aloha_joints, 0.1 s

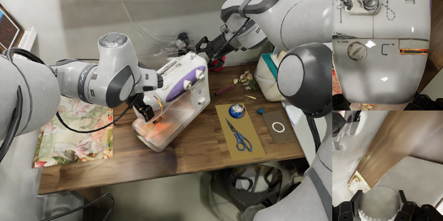R joints -8 26 5 -99 47 124 10, 697 -217 222, 17 62 -77, -62 -54 -57, 63. L joints -17 -2 -11 -135 -3 138 22, 458 53 212, 7 -8 -99, -76 -66 0, 85. Camera -7 2 867, 58 -6 -81, -12 -99 -1
[-0.292, -0.037, -0.199, -2.357, -0.057, 2.415, 0.390, 0.96, -0.137, 0.458, 0.081, -1.732, 0.816, 2.171, 0.177, 0.71]

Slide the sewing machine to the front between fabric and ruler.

[-0.276, -0.049, -0.179, -2.331, -0.059, 2.421, 0.443, 0.50, -0.148, 0.357, 0.083, -1.822, 0.836, 2.150, 0.184, 0.26]
